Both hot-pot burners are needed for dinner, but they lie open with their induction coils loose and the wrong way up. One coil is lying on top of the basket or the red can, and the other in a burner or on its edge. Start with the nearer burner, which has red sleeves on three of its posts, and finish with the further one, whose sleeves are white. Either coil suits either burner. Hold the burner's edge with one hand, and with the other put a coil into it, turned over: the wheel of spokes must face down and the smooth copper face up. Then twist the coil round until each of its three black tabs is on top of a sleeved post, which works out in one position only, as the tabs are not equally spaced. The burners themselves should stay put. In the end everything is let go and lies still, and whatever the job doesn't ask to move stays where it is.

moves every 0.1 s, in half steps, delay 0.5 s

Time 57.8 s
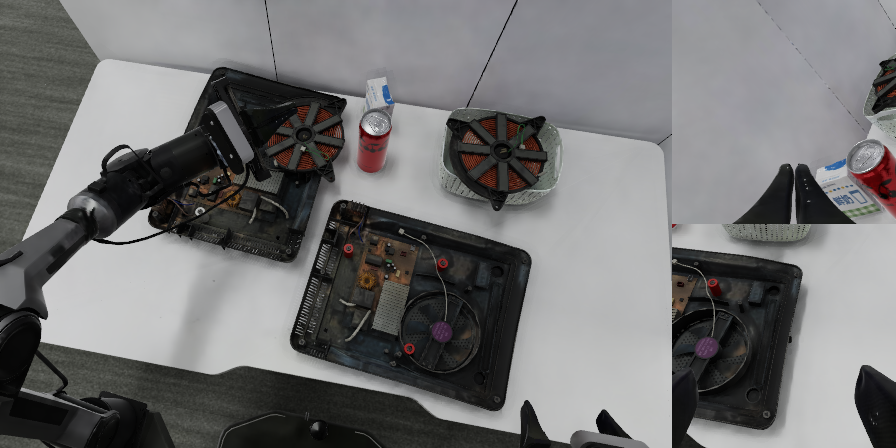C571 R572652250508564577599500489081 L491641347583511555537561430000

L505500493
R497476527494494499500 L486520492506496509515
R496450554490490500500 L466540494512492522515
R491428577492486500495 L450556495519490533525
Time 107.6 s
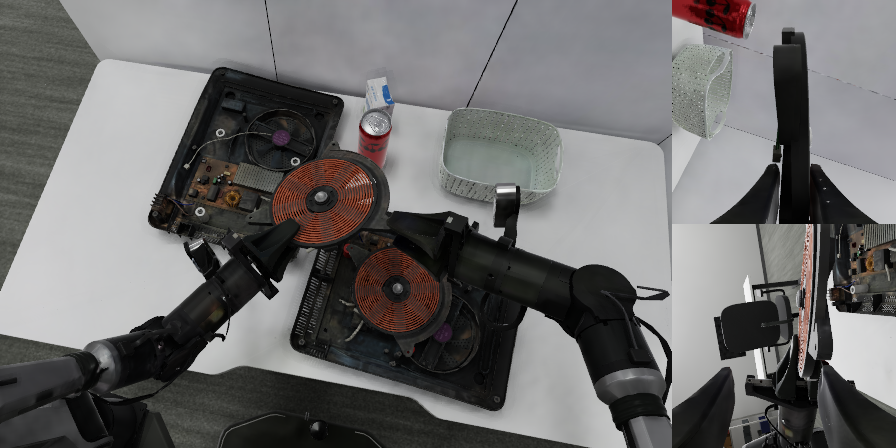C571 R524635300415528545522596483044 L491654308568506573481405525014

R449594581479500443500 L422530580483460538490
R449594585485508442500 L426532571481464536490
R446590590493516444500 L440530559483474530490
R443588593500522447500 L452528548487480525490
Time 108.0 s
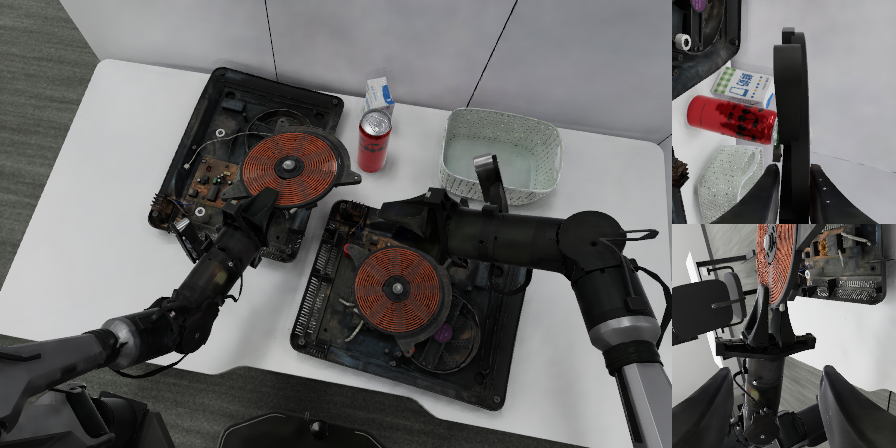C571 R519641306418550529543586472045 L480662325542521588496403525014

R436580592509528451500 L468526535495488517490
R432572591516532454500 L483526526502494510490
R422552582526538466500 L491512516505498503490
R414534574532540475500 L496494511508498498490
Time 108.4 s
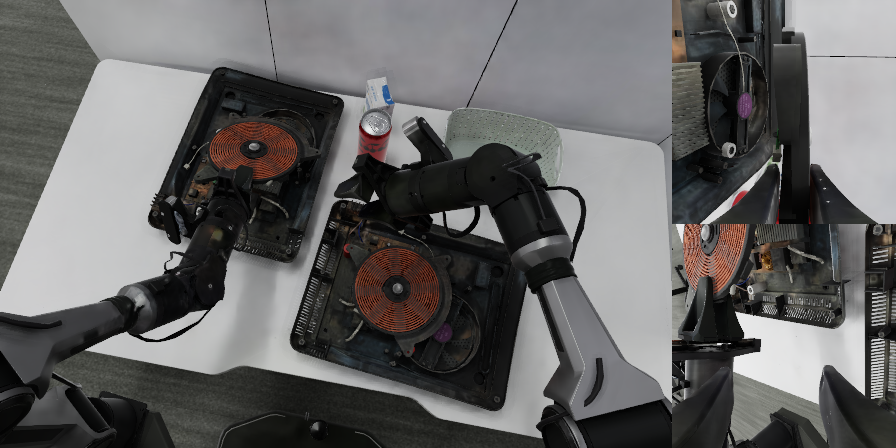C571 R506654320438576519568564466045 L466673339513542590513409540014

R447520551526530485500 L498478511511498496490
R481512536517518493500 L496474509512498498490
R509512525507510495500 L496470509512498498490
R519510525506508497500 L494470509512498500490
